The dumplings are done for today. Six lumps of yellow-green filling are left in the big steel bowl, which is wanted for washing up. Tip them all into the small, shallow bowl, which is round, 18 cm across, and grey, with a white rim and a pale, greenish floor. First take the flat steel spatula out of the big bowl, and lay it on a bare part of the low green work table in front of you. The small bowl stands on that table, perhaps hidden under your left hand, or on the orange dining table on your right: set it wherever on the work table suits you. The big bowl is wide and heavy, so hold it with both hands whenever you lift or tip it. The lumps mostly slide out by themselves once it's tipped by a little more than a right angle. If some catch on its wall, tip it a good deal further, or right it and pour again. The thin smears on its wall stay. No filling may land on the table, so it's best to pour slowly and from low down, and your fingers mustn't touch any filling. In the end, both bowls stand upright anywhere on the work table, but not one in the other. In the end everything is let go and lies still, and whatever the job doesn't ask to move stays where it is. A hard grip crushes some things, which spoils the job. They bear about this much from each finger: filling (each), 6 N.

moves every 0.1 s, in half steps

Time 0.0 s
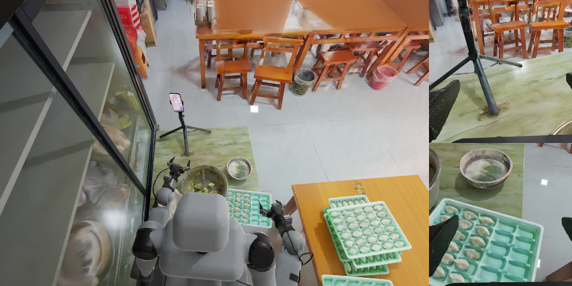C557 R580812351484558580598499520101e559773206 L451809423523525594597498477100e419805262

L511514500494492502460
L520530501491484505460
L543538500487480505460e527510520
L548552501483474507469e531512531
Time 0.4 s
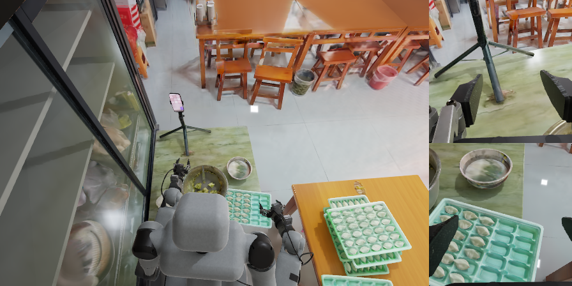C557 R580812351484558580598499520101e559773206 L454816423507533594600501492053e425806264

L559554498483478507481
L561558496484480504491
L546546497488486502500e534508527
L547548493487488501500e515506528
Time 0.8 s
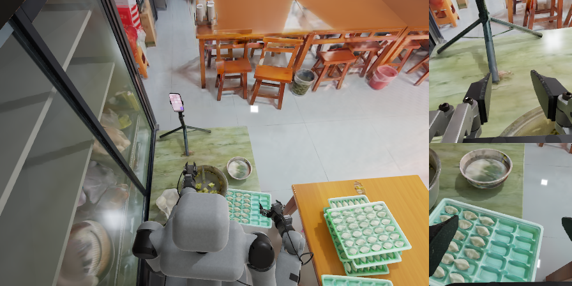C557 R580812351484558580598499520101e559773206 L463826422493543590600504506040e435808269

L545550493488488502500
L554554490489490500500
L548556486491492499500e515502522
L549556483490496497500e497502525
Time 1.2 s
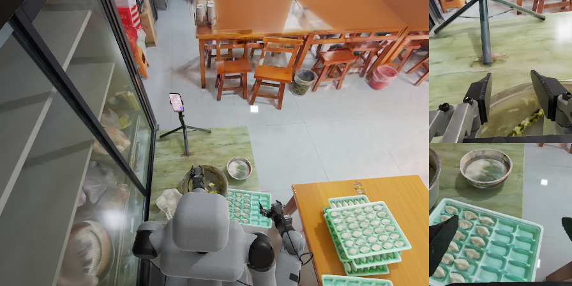C557 R580812351484558580598499520101e559773206 L472837419486549586599504513040e440809273

L545548485492498497500
L527528492
L524524489497500497500e479502519
L522524489e469502525
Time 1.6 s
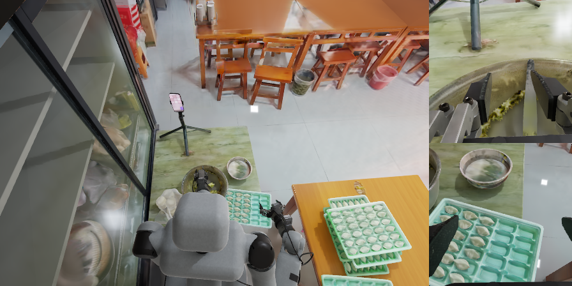C557 R580812351484558580598499520101e559773206 L477843417487552584599502514040e439809276

L521522492497502499500
L518520491
L512516493e474500521
L514516492499500498500e466500528
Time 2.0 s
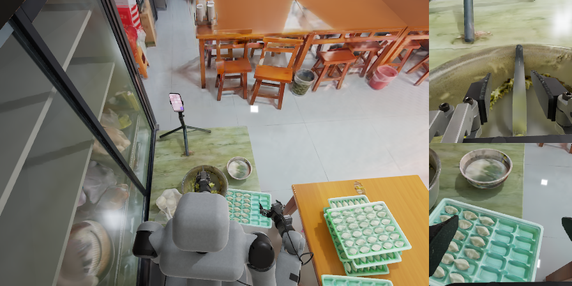C557 R580812351484558580598499520101e559773206 L481847415488554583599501514040e435809279

L510510498
L511510496499502498500
L510512494e473498525
L509510495e465498533
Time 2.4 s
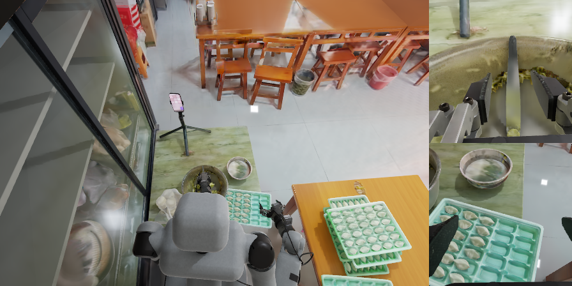C557 R580812351484558580598499520101e559773206 L483849414489554583599499514040e431809282

L504502500
hold
hold
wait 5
L501514504499502498500
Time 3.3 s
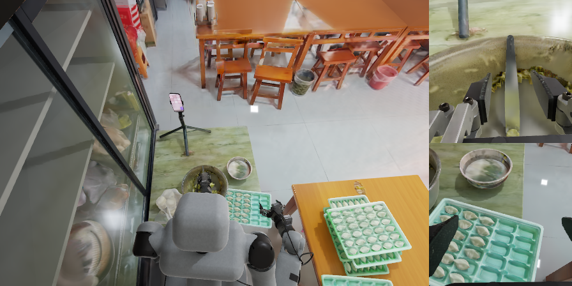C557 R580812351484558580598499520101e559773206 L483850414489554583599499513040e428809285

L502526506499506498500
L498540511e471494531
L498546516e473494541
L499526513500504504500
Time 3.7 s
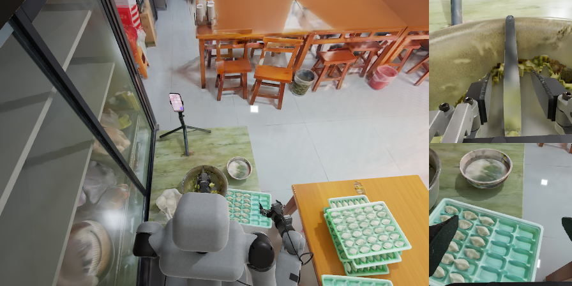C557 R580812351484558580598499520101e559773206 L483857417491554583599499511040e425808289

L501508502499502503460
L502500499500500500460
L502500499500500500473
L504500499500500500484
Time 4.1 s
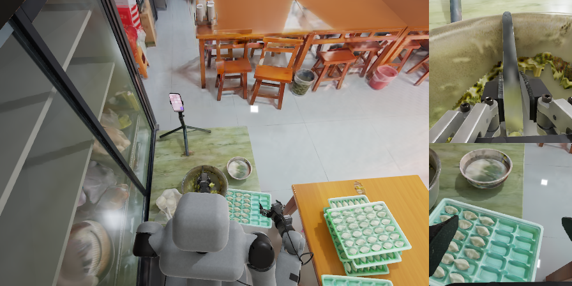C557 R580812351484558580598499520101e559773206 L483857417491555583599500510016e424808290

L504500499500500500484
L504500499500500500484
L502488499
L501478502
L491454510496496495490e481494522
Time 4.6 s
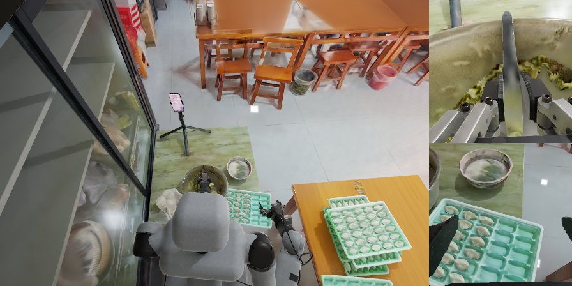C557 R580812351484558580598499520101e559773206 L483856416491556582599500511016e424808290

L479438517493492492490e480494531
L485442523500496496490
L496474512
L496498501
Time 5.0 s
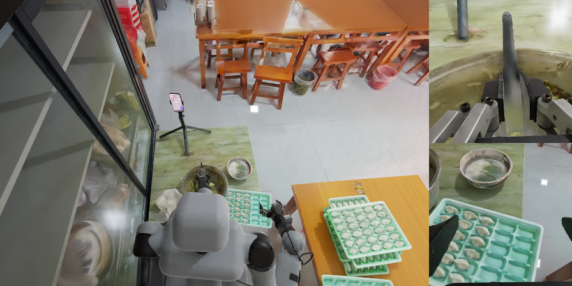C557 R580812351484558580598499520101e559773206 L481848419491558581599497513016e422807294

L496500500
L496500500
L496498501
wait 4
L477466518490490491490
L454430535479480485490
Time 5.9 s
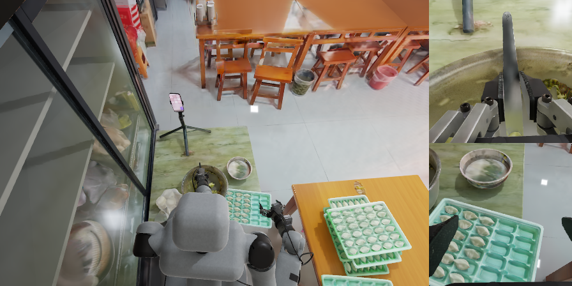C557 R580812351484558580598499520101e559773206 L477846419489564576598496518016e423807296

L445394558484476481490e524492568
L445398558483476479490e522486584
L441428557485480484490
L447452557489482487490
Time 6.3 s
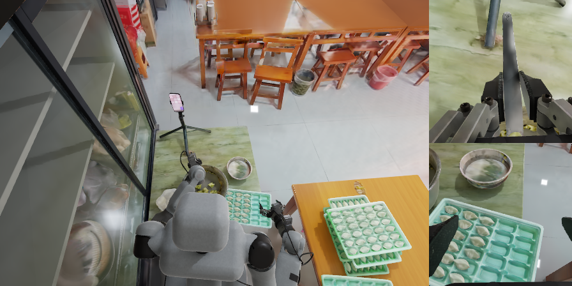C557 R580812351484558580598499520101e559773206 L466830430487575565593487534016e428805309

L445476547487484488490e494476567
L467484532493490492490e469476553
L455496534494490496490
L460520535486490492490
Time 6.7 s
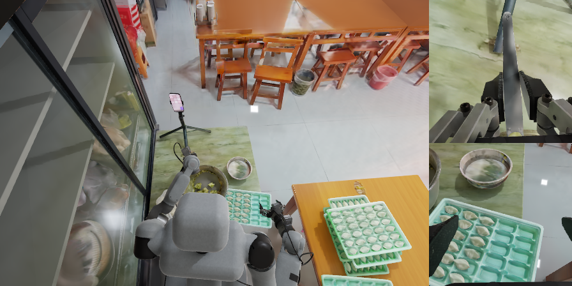C557 R580812351484558580598499520101e559773206 L458829436487581557589484543016e426801319

L444522543486484491490e475470552
L456538536484482487490e473468553
L460554529480480488490
L478548515483486489490
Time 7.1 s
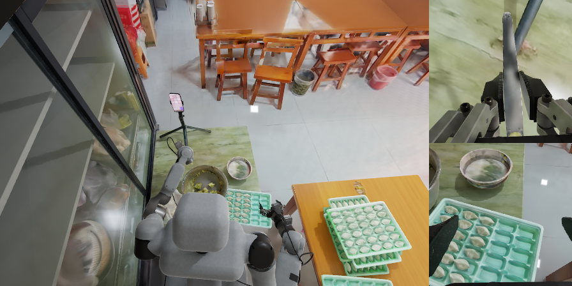C557 R580812351484558580598499520101e559773206 L450836442488588547582482554016e423796327

L488552509485484489490e489478532
L496566506482482486490e486474536
L487558505484486493490
L490558506484486491490
